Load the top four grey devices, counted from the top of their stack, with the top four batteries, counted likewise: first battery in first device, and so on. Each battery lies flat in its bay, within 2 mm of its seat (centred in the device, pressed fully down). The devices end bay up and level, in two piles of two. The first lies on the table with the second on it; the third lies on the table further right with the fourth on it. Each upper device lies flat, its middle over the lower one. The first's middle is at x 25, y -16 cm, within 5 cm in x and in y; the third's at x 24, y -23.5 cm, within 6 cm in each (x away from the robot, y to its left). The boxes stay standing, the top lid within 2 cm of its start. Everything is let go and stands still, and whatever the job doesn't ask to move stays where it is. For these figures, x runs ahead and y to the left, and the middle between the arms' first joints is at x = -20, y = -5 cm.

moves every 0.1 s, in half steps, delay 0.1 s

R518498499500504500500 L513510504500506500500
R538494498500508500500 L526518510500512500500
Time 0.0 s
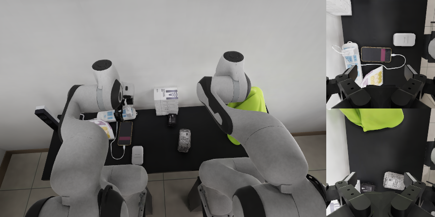C559 R559709380500600502505502400085e565626260 L446711372501600499505499400085e450625254

R580488493500522500500 L556540520500530502500
R616482488500534500500 L581560528500546502500
R652474476500550498500 L609586535500568502500
R672470461497560496500 L628602540498584502500
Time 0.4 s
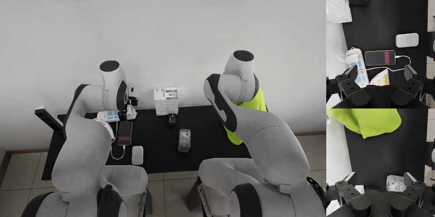C559 R569707380499600503493503400085e563626260 L453714375500600502490502401085e449624257

R677466442497568496500 L637610545498600502500
R673464430497572496500 L639612547496608503500
R663466415497570496500 L637612549496612503500
R653466407497566496500 L635610549497614505500
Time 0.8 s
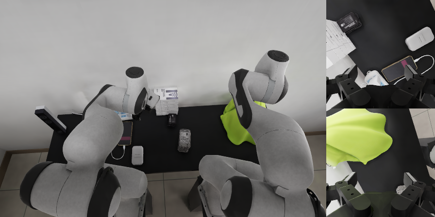C559 R596703374499600503460503408085e557626259 L473727381499600505444503417085e447620271

R620472416497552496500 L634608554499614506500
R590478429497538496500 L635608558499612506500
R553486451495522497500 L628616557499604508500
R529490465495514497500 L620626556499598508500
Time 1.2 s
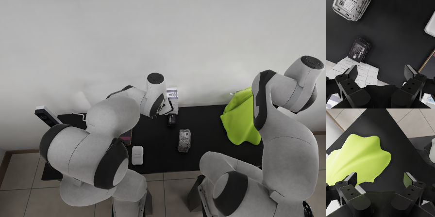C559 R616699363500600504438503422085e553627258 L492742387500600507408503462085e452617291

R513494478495508497500 L597642547499576506500
R505496483495504497500 L577652538499558504500
R504498485 L547634527496536503500
R504498485 L525610518496520503500
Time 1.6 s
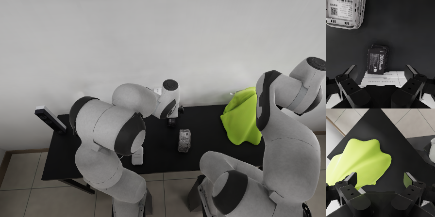C559 R618699362500600504435503424085e552627259 L507760392501600508400501498085e461621312

R504498485 L512574514498512502500
R504498485 L506544511500508502500
R502498488 L500522510
R499496492 L497510509
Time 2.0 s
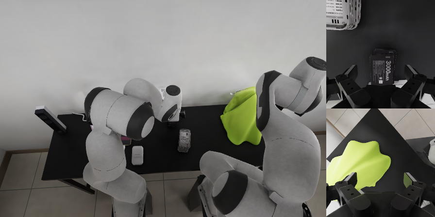C559 R619699361501600502434502425085e552627258 L509771393501600506400501504085e465626323

R497498496 L497506509
R496498499 L497506507
R496500503 L497508507
R496502503 L499508504
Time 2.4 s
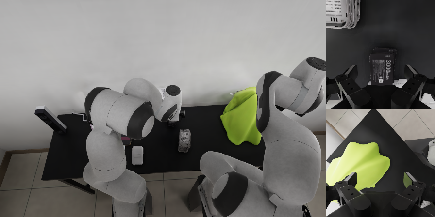C559 R619698360502600502434502425085e552628258 L509771394501600507400500504085e466626324

R496502503 L500508502
L502508502
L504506501
L502504502
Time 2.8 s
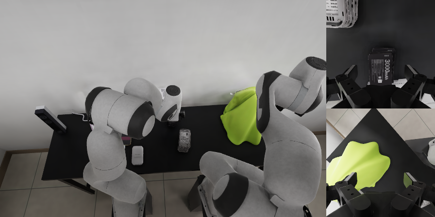C559 R618698360502600502434503425085e552628257 L509772394500600507400500505085e466626324

hold
hold
hold
hold
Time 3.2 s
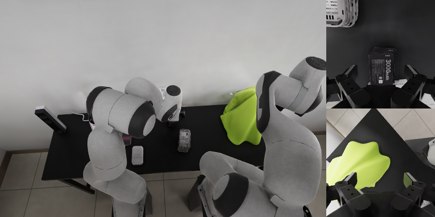C559 R618698360502600502434502425085e552628257 L509773395500600507400500506085e466627325

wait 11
L500500498
L498502498
L498504498
L498506500
L498510498
L498512498
L498514498
L498518498
L499518496
L499516496
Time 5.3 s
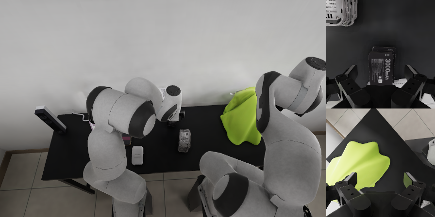C559 R618698360502600502434502425085e552628257 L509773395500600507400500506085e466627325

L499514496
L500512498
L500510498
L500510498
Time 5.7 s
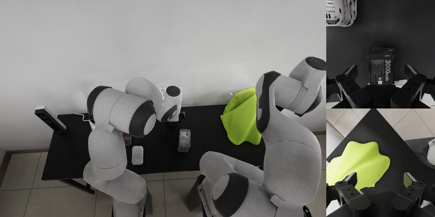C559 R618698360502600502434502425085e552628257 L509774395500600507400500506085e466627326

L500506498
hold
hold
hold
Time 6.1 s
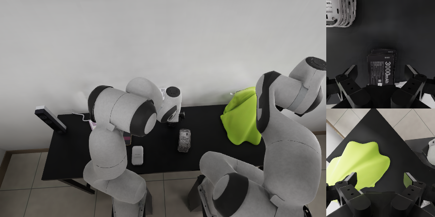C559 R618698360502600502434502425085e552628257 L509775395500600507400500505085e467628327

hold
L500498500500498500460
L500498500500498500460
L500498500500498500460
